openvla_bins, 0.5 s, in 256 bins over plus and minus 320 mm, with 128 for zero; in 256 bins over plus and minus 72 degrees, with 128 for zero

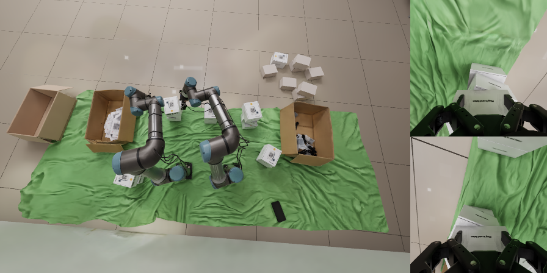R -215 -286 1082, -39 27 88, 18 96 -22, 88. L -380 -257 1079, 40 14 90, -18 -96 23, 88. Camera 1205, -1 -23 -97

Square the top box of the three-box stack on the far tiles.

128 128 124 128 132 148 255 130 118 126 128 133 147 255
